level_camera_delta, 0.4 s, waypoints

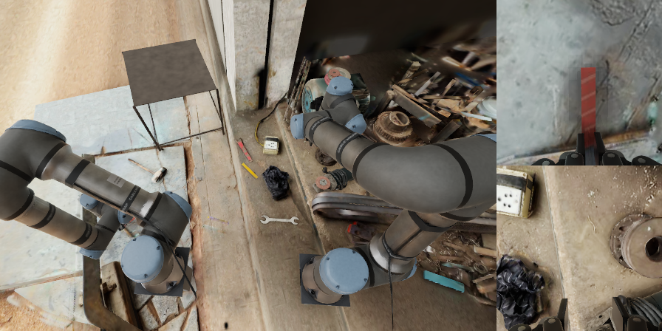R 300 883 624, 0 100 0, 100 0 7, 45. L -586 1228 382, 0 100 0, 60 0 -80, 12. Camera 1073, 1 87 50, 100 -2 0

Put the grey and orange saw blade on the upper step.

R500500500500500500499 L566471538482542496488
